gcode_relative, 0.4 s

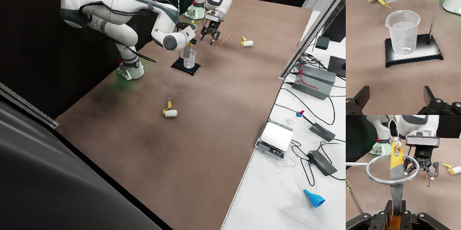R 351 -276 264, -18 86 -47, 98 20 -2, 17. L 374 -58 130, -9 -70 -71, -99 14 -2, 88. Camera 844 -1138 868, -35 42 -84, 83 56 -6

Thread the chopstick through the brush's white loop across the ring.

T1 G91 G1 X-1.4 Y6.1 Z4.6 A4.5 B0.8 C0.0 S0.2
T2 G91 G1 X9.0 Y46.0 Z3.9 A5.3 B-0.6 C-0.1 S79.5
